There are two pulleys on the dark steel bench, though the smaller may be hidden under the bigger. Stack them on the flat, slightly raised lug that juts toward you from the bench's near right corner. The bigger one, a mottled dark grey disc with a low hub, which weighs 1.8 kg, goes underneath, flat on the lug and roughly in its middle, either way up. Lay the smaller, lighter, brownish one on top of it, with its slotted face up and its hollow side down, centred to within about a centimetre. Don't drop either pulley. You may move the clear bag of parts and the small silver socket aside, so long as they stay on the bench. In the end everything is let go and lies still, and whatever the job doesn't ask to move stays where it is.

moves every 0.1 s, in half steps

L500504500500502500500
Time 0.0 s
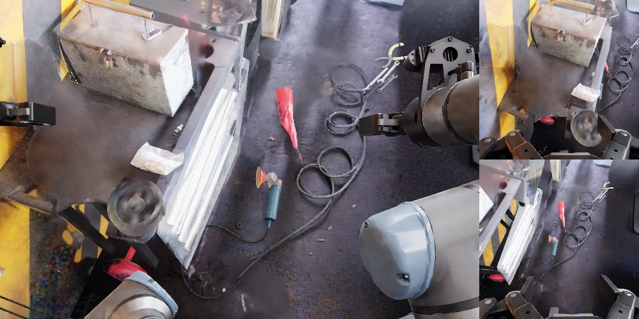C561 R569634336501589546600499500088 L414630336500588548600499502088

L499516502498508503500
L498532503494516506500
L496554507491528508500
L495578509487538511500
L498600508485550514500
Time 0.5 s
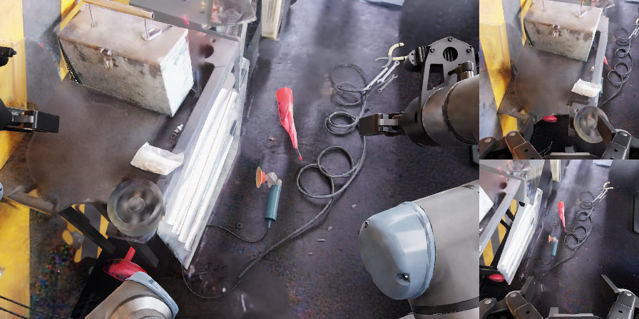C561 R569634336501589546600499500088 L414635337502589546600501494088

L499620506482560515500
L502638504481570517500
L507652499481578517500
L513662494479586516500
L520668489479590516500
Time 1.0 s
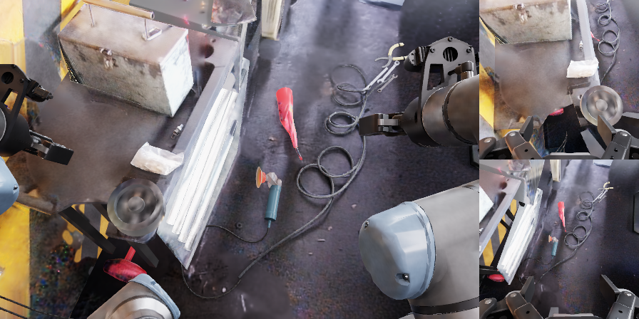C561 R569634336501589546600499500088 L414657337509594534589508456088

L525670480480594514500
L531670474481594512500
L535666467483594509500
L538660462484592507500
L540648458485588505500
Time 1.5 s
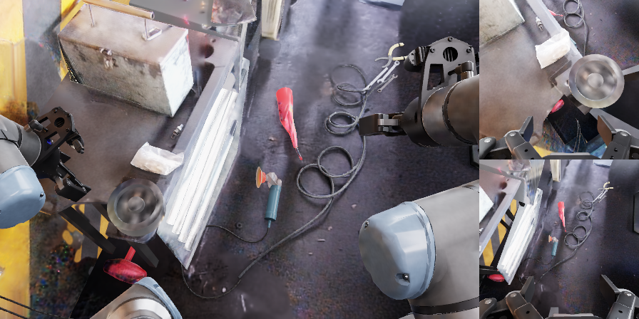C561 R569634336501589546600499500088 L419682333516597518558506418088

L539636456487582502500
L536620456488574500500
L533602459489564499500
L527580465492550498500
L522558473494536499500
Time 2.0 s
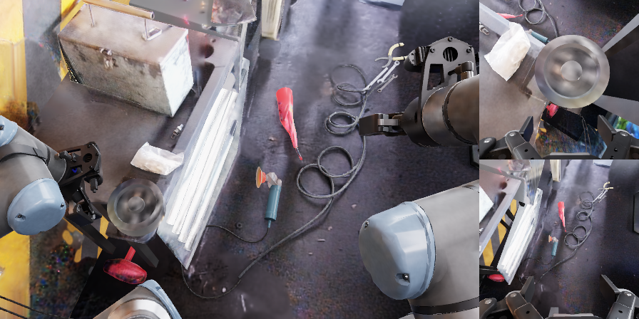C561 R569634336501589546600499500088 L424699327520598506524501403088

L514536483497524498500
L509520489498514499500
L505510496500508500500
L502506497
hold
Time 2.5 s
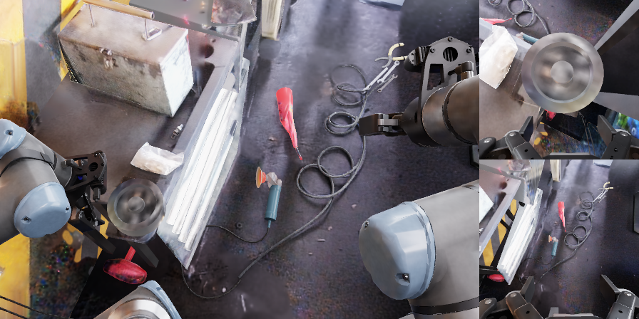C561 R569634336501589546600499500088 L425703325521598503517500401088

hold
R489506507500496500500
R460520526498482499500
R413544552496464500500
R355574576493440501500
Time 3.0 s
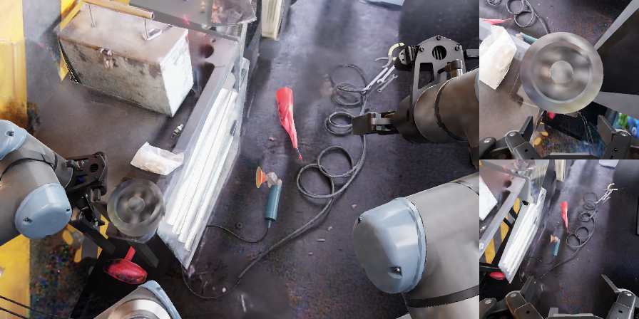C561 R566635338500589546600498504088 L425703325521598503516500401088

R297604594491416500500
R326590576493428501500
R286614572493412501500
R250636560495398501500
R292614542496416502500
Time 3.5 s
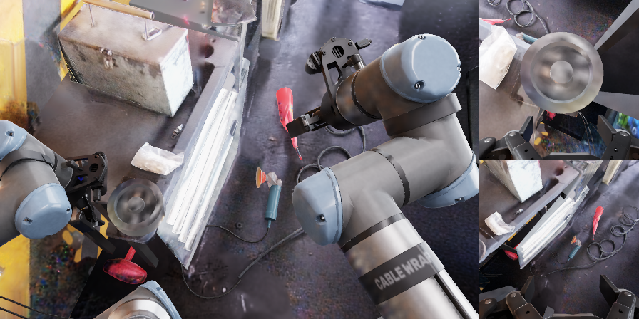C561 R535652351480591537588500548088 L425703325521598504516500401088

R255640526498400503500
R318606512498426503500
R284630492500410504500
R257652465502396508500
R300626464501414507500
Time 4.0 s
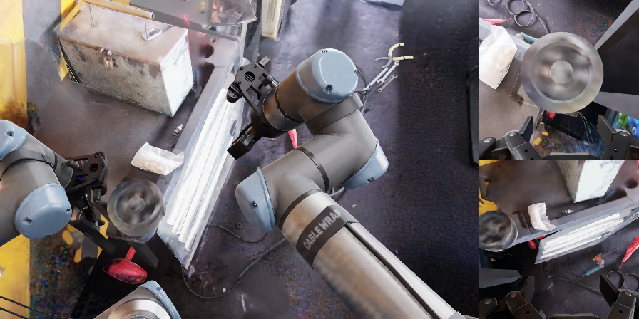C561 R502671353464590523556502583088 L425703325521598504516500401088

R284644439503402511500
R286650415504400514500
R335618426503420511500
R337622410505418512500
R357614404504424514500
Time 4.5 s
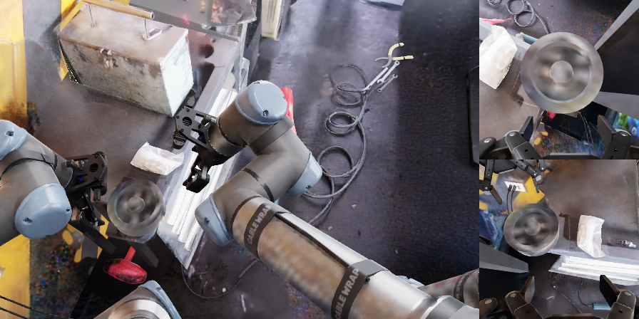C561 R472691342452588504513502599088 L425703325521598503516500401088

R373604404504428514500
R401584418505442512500
R434558442502460508500
R461534464501478505500
R479518481501488503500
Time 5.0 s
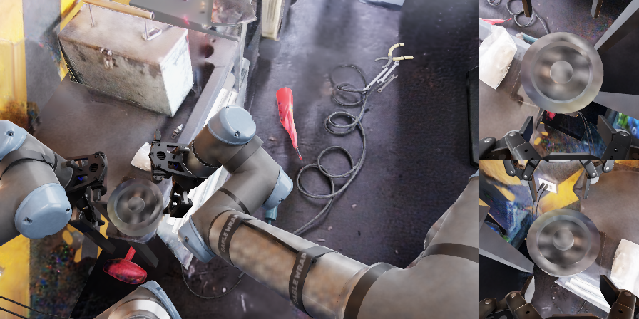C561 R459702332448585492485500599088 L425703325521598503516500401088

R490510490
R496506495
R498504496
hold
hold
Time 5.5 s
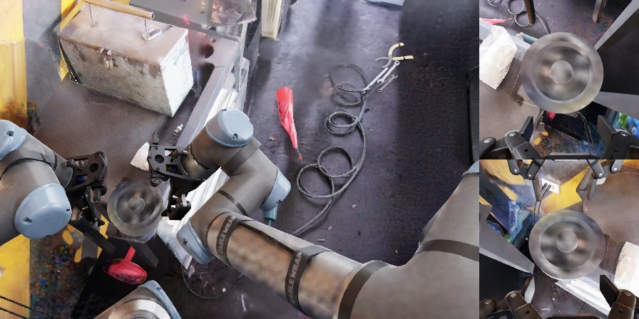C561 R458703331448585491483500599088 L425703325521598503516500401088

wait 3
R501510505 L498512503
R501522507 L497522505
R501528510 L496530507
R502536508 L497538505
R501540505 L498542503
R501542503 L501542503
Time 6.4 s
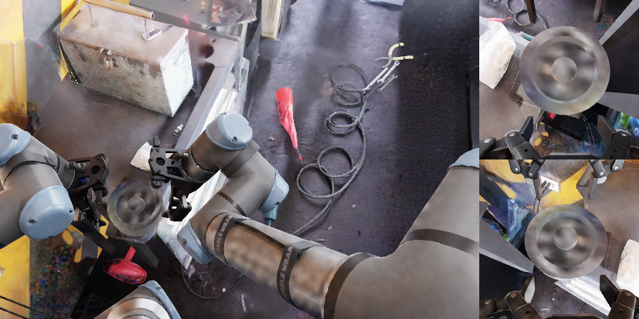C561 R458708331448585491483500599088 L425707326521598504516500401088

R501542503 L502542501
R501532503 L503534499
R499530502 L504530500
R496528500 L507528499
R495526501 L507528499
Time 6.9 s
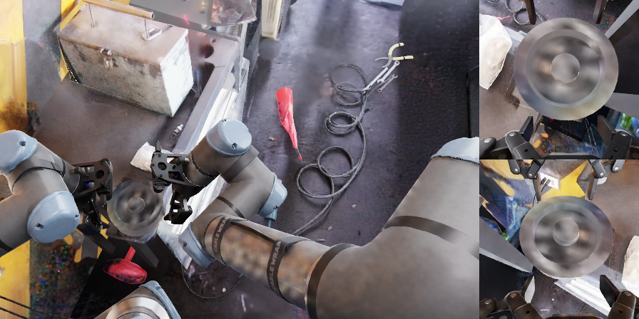C561 R457713332448585491483500599088 L425712326520598503516500401088

R493524501 L507524499
R491520500 L511520501
R489516499 L512516502
R488510498 L513510501
R488506498 L513508501
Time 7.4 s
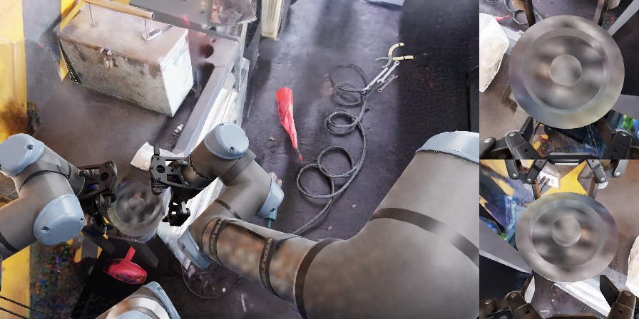C561 R456716331448585491483500599088 L426715326520598503516500401088

R489500499 L512504502
R489496499 L511502501
R490492501 L511500501
R492490502 L509500500
R493488501 L506498501
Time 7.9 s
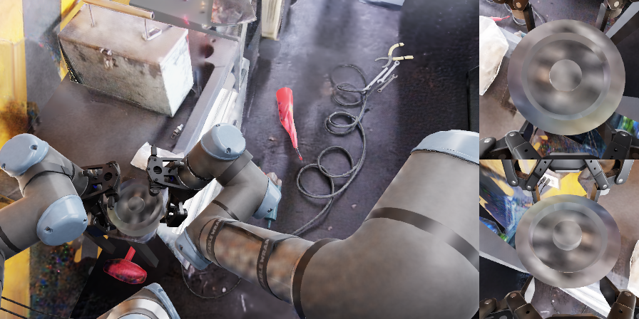C561 R455716331448585491483500599088 L428715327520598503516500401088

R495486501 L506496501
R495484501 L504492500
R495480501 L504490500
R493476501 L503482502
R496472500 L503478502
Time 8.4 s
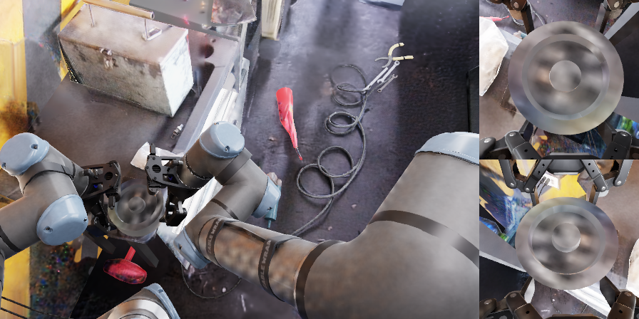C561 R455714331449585491484501599088 L428714326520598503516500401088

R493474501 L503480502
R493478501 L503484502
R493482501 L502490504
R493486501 L502494504
R495488501 L502496504
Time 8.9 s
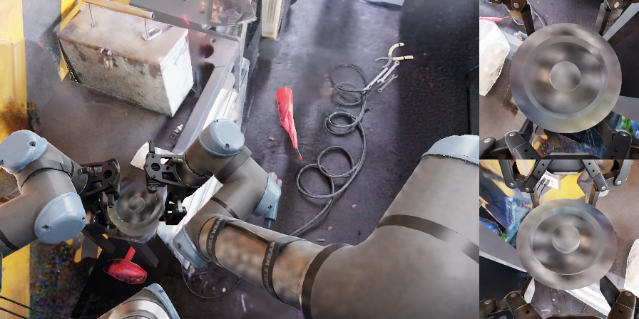C561 R455713331449585491484501599088 L428713326520598503516500401088

R493490501 L503496502
R493490501 L503496502
R493490501 L503498502
R488486505 L498492508
R482480511 L493488512
R474480517 L484488521
R468482523 L478490527
R461486528 L472494530
R459488532 L470496533
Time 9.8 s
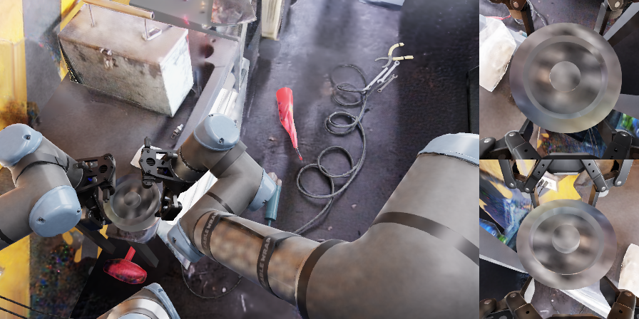C561 R452711334449585491484500599088 L426711329520598503516500401088

R456490533 L469496535
R456490533 L468496537
R456490533 L468496537
R456490533 L469498535
R456490533 L469498535
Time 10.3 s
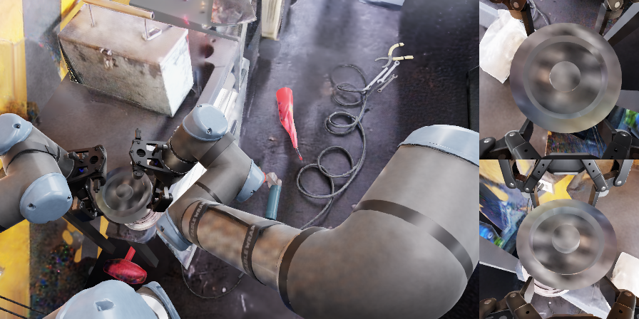C561 R447711339449585491484500599088 L420711334520598503516500401088

R456490533 L469498535
R456490533 L469498535
R456490533 L469498535
R456490533 L469498535
R456492533 L468500537
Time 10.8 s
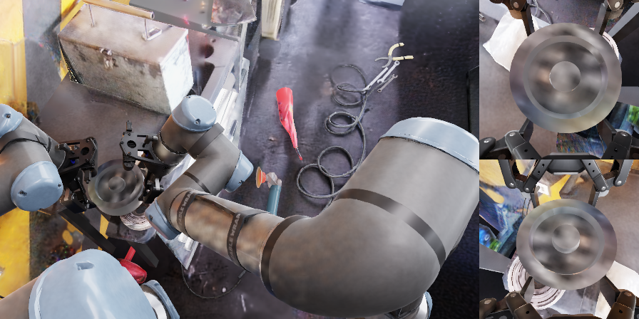C561 R441711344449585491484500599088 L415711339520598503516500401088

R456492533 L468500537
R456492533 L468500537
R462490527 L474500529
R462490527 L474498529
R462490527 L474498529
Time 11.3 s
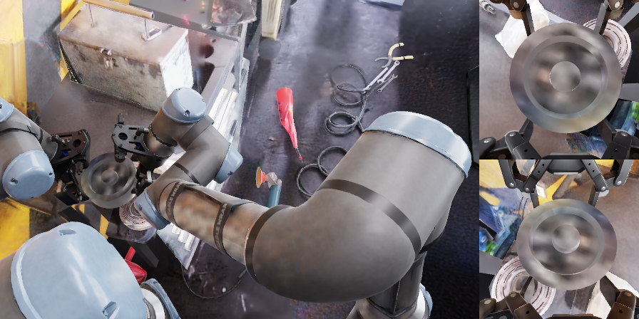C561 R436711348449585491484500599088 L410711344520598503516500401088

R460490530 L472498533
R457490531 L470500533
R456490533 L469500535
R456492533 L469500535
R456490533 L469500535
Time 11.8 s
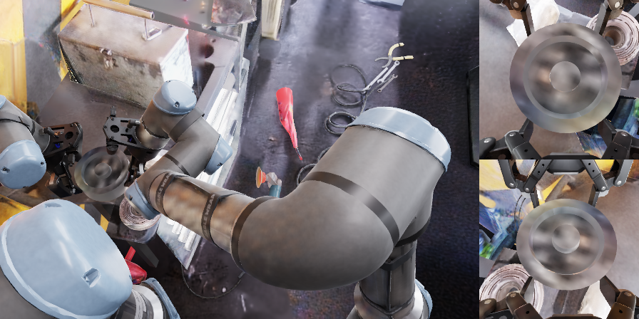C561 R431711353449586491484500599088 L405711348520598503516500401088

R456490533 L469500535
R463490525 L474498529
R463490525 L474498529
R462490527 L474498529
R459490527 L472500533
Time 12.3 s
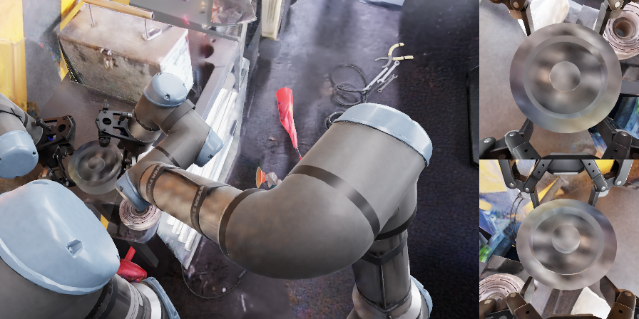C561 R426711357449585491484500599088 L400711353520598503516500401088

R457492531 L470500533
R457492531 L469500535
R454490532 L469500535
R454490532 L469498535
R454490532 L469498535
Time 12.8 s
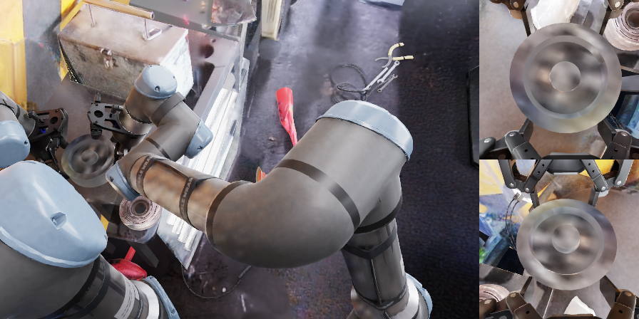C561 R421711362449585491484500599088 L395711358520598503516500401088

R463490525 L475498527
R463492525 L477500528
R463492525 L476502530
R459494527 L473502531
R458494529 L471502534
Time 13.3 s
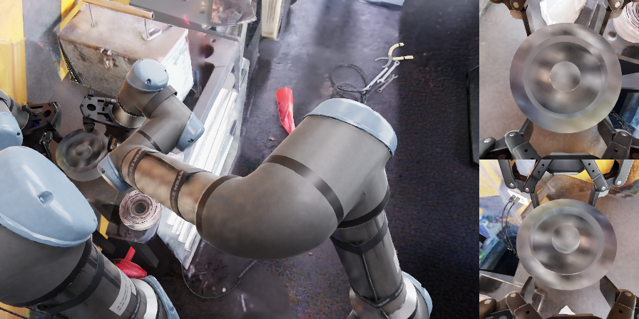C561 R417711366449585491484500599088 L390711362520598503516500401088

R455494530 L469502535
R454494532 L469504535
R454494532 L469504535
R454494532 L469504535
R464494523 L477502528
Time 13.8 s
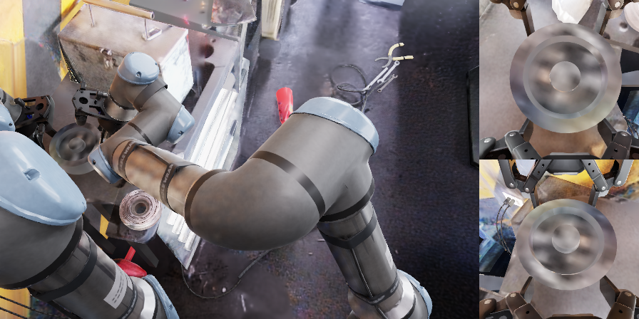C561 R411712372449585491484500599088 L384712367520598503516500401088

R469502519 L483512522
R473512515 L486522520
R474522513 L487530518
R474528513 L487538518
R474528513 L488536516
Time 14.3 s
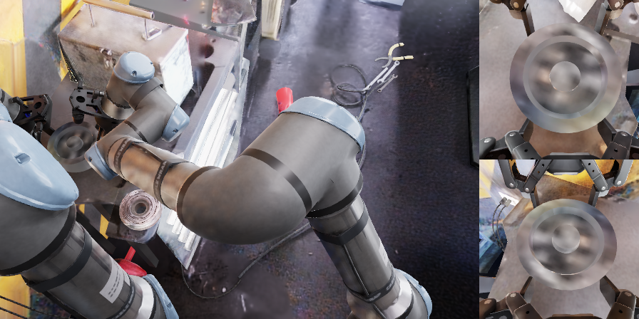C561 R408715374449586491484501599088 L382715370520598503516500401088

R479530509 L493540512
R484532504 L497542510
R487536502 L501544505
R488538500 L502548504
R491540500 L505548503
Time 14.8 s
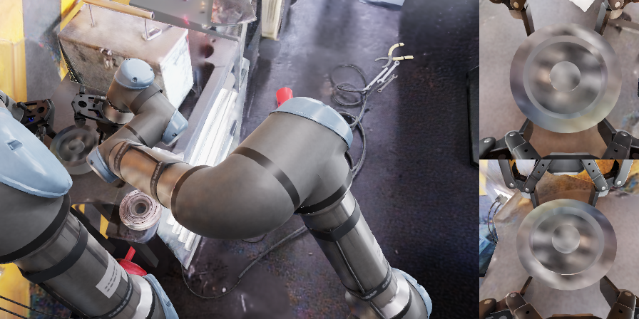C561 R407721376449585491484500599088 L380721371520598503516500401088

R492530498 L506540501
R492522498 L506532501
R494516499 L504524500
R494510499 L504518500
R494506499 L504514500
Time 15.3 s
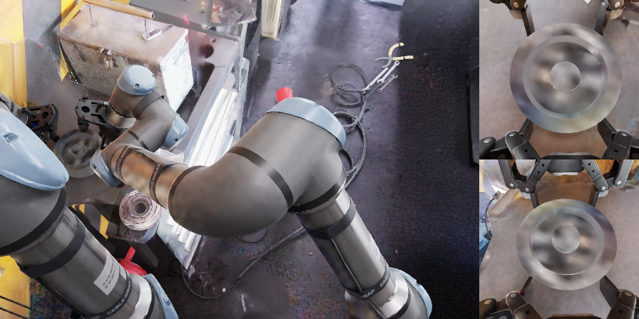C561 R406726376449585491484500599088 L380726371520598503516500401088

R494504499 L504512500
R496502500 L503510499
R496502500 L502508501
R498502499 L500508500
R500504500 L498506499
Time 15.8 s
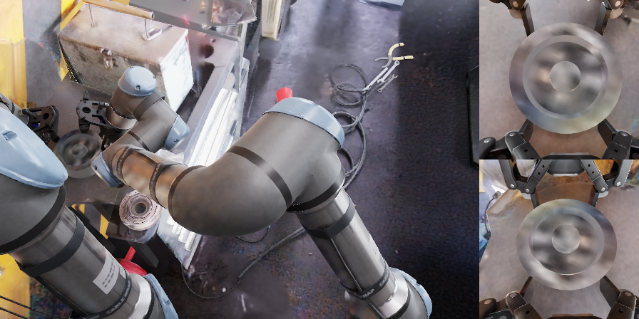C561 R406727376448585491484500599088 L380727371520598503516500401088

R502504501 L497504498
R509504500 L490502497
R515504502 L486500497
R521496503 L480490495
R525486505 L477480496
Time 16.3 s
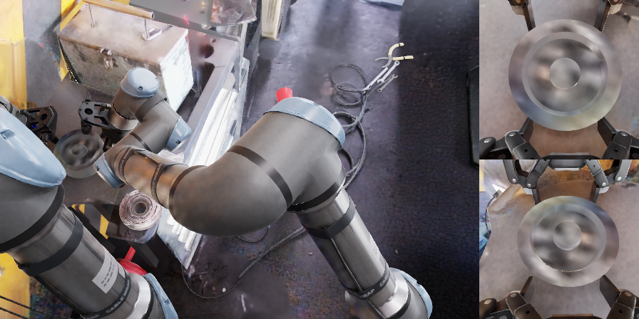C561 R407728375448585491483500599088 L379727371521598503516500401088

R522460506 L480460495
R518440505 L481440496
R516426504 L485426498500500500476
R513416505 L488416498500500500476
R510432503 L489434499500500500476
